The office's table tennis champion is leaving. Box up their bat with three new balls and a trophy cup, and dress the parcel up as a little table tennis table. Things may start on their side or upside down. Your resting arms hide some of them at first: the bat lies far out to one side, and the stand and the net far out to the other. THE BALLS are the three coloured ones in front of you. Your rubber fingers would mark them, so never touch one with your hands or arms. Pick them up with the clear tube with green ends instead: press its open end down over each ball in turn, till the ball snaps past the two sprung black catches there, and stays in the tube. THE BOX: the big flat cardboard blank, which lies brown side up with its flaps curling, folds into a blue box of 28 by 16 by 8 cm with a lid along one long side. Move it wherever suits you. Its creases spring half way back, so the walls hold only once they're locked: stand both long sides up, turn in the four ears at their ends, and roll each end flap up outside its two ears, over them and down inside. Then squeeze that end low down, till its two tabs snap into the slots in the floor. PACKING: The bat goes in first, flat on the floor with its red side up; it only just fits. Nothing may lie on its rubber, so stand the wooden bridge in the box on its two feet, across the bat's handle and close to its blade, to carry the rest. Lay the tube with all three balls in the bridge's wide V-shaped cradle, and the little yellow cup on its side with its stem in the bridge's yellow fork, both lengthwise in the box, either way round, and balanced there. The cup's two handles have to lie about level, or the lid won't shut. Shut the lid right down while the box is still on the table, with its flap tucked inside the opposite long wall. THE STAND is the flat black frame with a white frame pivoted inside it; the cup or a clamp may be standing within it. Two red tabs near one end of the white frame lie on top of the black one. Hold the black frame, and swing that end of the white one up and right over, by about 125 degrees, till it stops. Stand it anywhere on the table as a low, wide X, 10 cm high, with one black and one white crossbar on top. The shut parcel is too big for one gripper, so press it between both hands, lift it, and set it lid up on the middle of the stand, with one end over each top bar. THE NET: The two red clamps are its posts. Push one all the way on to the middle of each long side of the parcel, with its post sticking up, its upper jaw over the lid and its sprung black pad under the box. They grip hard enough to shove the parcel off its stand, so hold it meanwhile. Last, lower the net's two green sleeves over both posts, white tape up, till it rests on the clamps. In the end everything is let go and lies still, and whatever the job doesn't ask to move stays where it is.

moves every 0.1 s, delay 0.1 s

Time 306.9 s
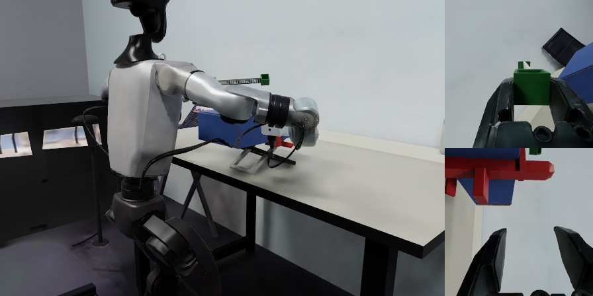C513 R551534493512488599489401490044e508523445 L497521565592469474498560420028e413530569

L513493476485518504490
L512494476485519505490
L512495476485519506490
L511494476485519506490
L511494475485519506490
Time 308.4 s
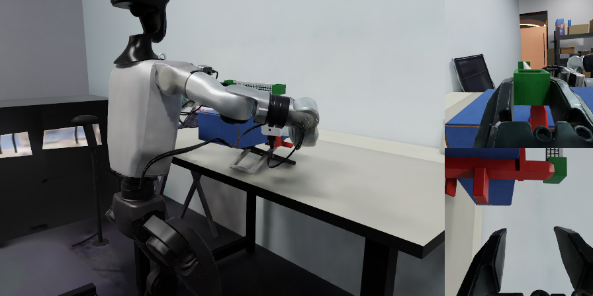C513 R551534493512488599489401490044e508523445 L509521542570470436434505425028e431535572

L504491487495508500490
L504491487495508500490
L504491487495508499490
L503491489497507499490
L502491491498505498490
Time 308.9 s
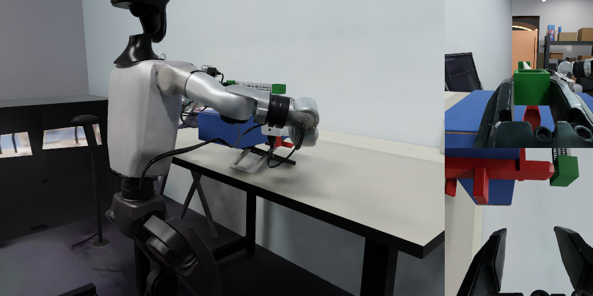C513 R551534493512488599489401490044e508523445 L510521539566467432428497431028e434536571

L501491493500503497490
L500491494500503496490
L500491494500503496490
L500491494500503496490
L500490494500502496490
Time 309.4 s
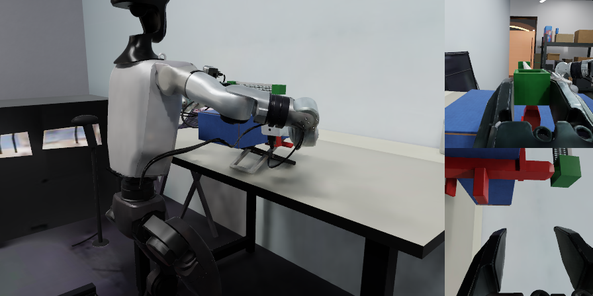C513 R551534493512488599489401490044e508523445 L511521538565467431426497432028e435536571

L499492496
L499495497
L499497498
hold
hold
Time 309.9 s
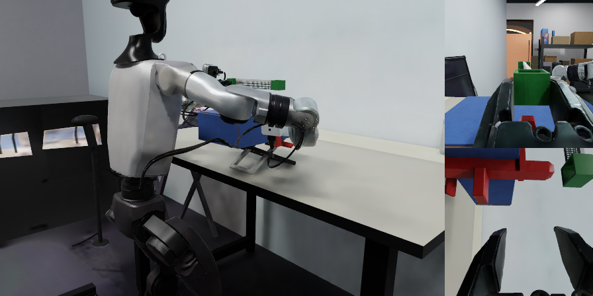C513 R551534493512488599489401490044e508523445 L510519537563465430425499433028e436537571

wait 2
L501504500501500500490
L502508499
L502509500502500500490
L501510500
L500512500
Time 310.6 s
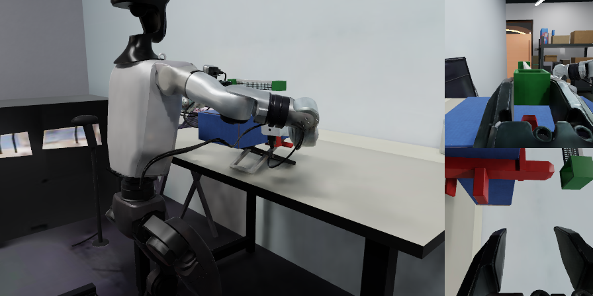C513 R551534493512488599489401490044e508523445 L511520537562466430425501433028e436537570

L500513500
L500515500
L500516501
L500517501
L500517501
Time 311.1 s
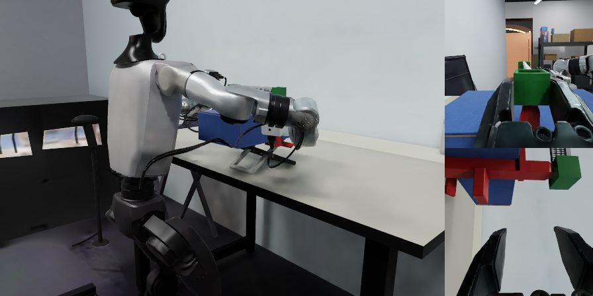C513 R551534493512488599489401490044e508523445 L511525537562466430425501433028e437540569

L500516500
L499512500
L499511500
L499511500
L500513500
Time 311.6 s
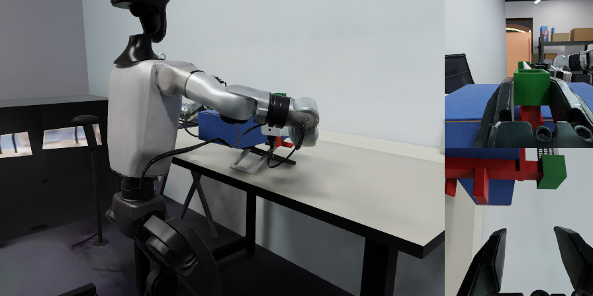C513 R551534493512488599489401490044e508523445 L511528537562466430425502433028e437541568

L500513500
L499510500
L499508500
L499506499
L499505499
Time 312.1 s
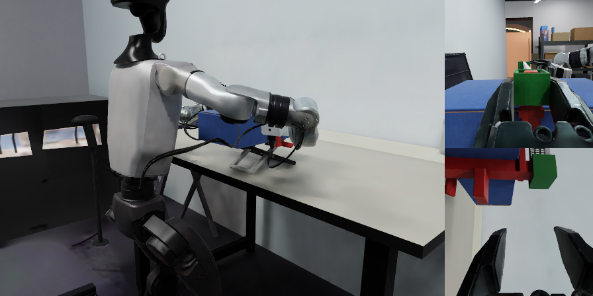C513 R551534493512488599489401490044e508523445 L511530537562466430425502433028e437542567

L499505499
L499505499
L499504499
L500502500
hold
hold
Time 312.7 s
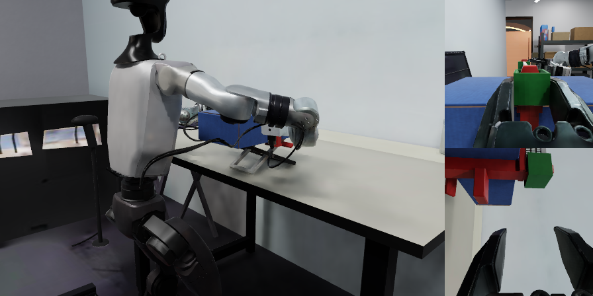C513 R551534493512488599489401490044e508523445 L511532537563467430425500433028e437543567

hold
hold
L500500500500500500514
L500500500500500500513
L500500500500500500511
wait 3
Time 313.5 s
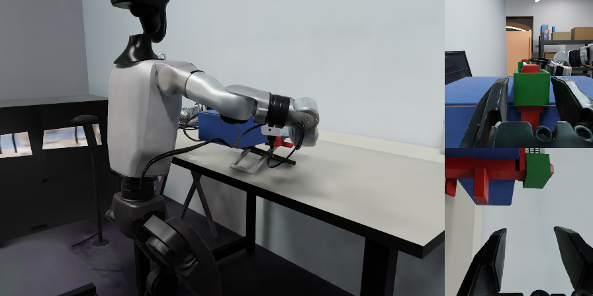C513 R551534493512488599489401490044e508523445 L511532537563467430425500433039e436543567

hold
L493500507500500500511
L486500515500500500511
L480499522500500500506
L480497522
L483496519
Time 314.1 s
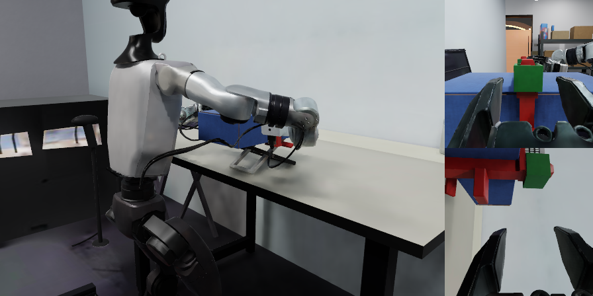C513 R551534493512488599489401490044e508523445 L505532543563468429425500434049e432542568

L490496512
L492497510
L492499510
L491499512
L493499511
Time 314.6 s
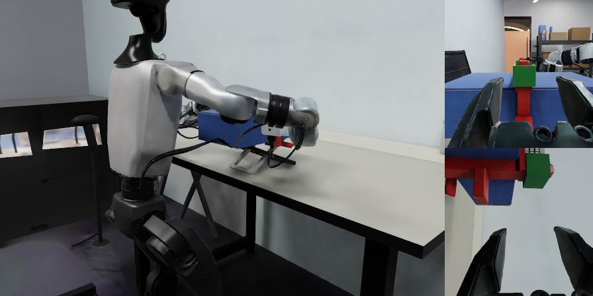C513 R551534493512488599489401490044e508523445 L501532547562467429425500434049e429540569

L493499510
L494499509
L494499509
L495500508
L496500507
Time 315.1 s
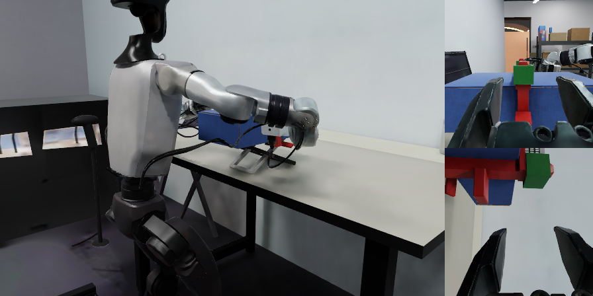C513 R551534493512488599489401490044e508523445 L499532550562466429424500434049e427539569

L498500505
L499500504
L500500503
L500500503
L500500503
L500500502
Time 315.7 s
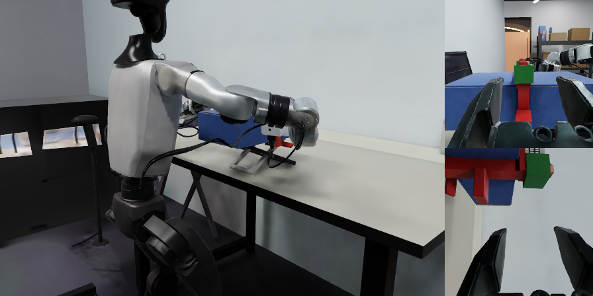C513 R551534493512488599489401490044e508523445 L498531550562466429425501434049e427539569

hold
hold
hold
hold
hold
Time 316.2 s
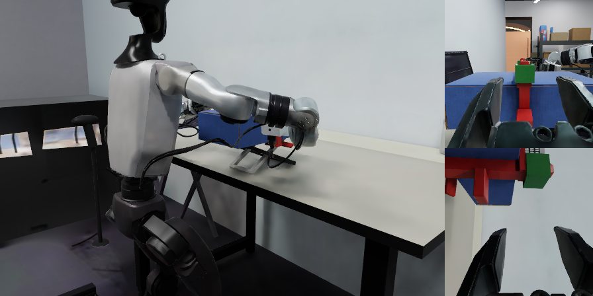C513 R551534493512488599489401490044e508523445 L498532551562467429425500434049e426539569

hold
hold
hold
hold
hold
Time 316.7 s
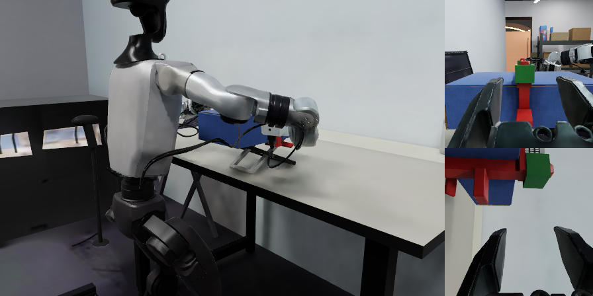C513 R551534493512488599489401490044e508523445 L498531551562467429425500434049e426539569

hold
hold
hold
hold
hold
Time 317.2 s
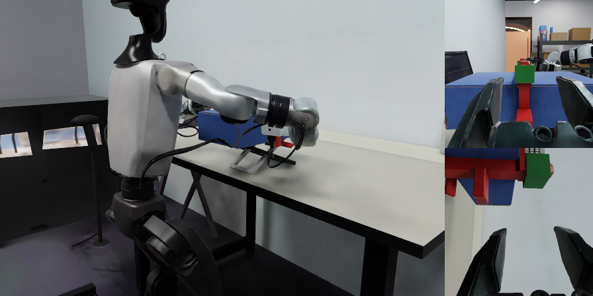C513 R551534493512488599489401490044e508523445 L498531551562467429425500434049e426539569

done
